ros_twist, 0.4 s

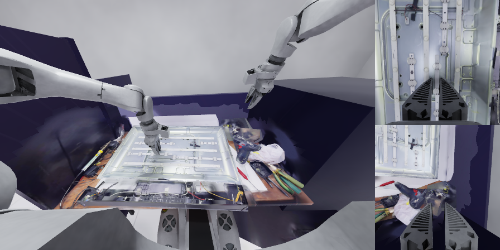R 365 -335 346, 44 0 -90, 90 -1 44, 38. L 256 227 97, 17 1 -99, -98 7 -17, 23. Base. Camera -236 26 565, 87 2 -50, -1 -100 -5

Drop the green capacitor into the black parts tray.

right_twist: {linear: {x: 0.000, y: 0.000, z: 0.000}, angular: {x: 0.00, y: 0.00, z: 0.00}}
right_gripper: {position: 0.039}
left_twist: {linear: {x: -0.006, y: -0.006, z: 0.027}, angular: {x: 0.00, y: 0.00, z: -0.03}}
left_gripper: {position: 0.023}
cmd_vel: {linear: {x: 0.000, y: 0.000}, angular: {z: 0.000}}
